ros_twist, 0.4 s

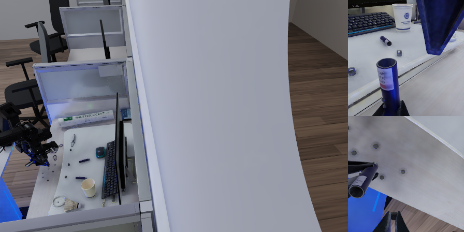R 324 -60 136, 0 0 -100, 52 -85 0, 7. L 329 -16 80, 71 -70 -9, -70 -72 1, 12. Camera 874 -1278 1305, 13 79 -60, 99 -16 0

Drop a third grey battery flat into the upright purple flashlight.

right_twist: {linear: {x: 0.028, y: 0.079, z: 0.022}, angular: {x: 0.00, y: 0.01, z: 0.00}}
right_gripper: {position: 0.000}
left_twist: {linear: {x: 0.000, y: 0.000, z: 0.000}, angular: {x: 0.00, y: 0.00, z: 0.00}}
left_gripper: {position: 0.000}
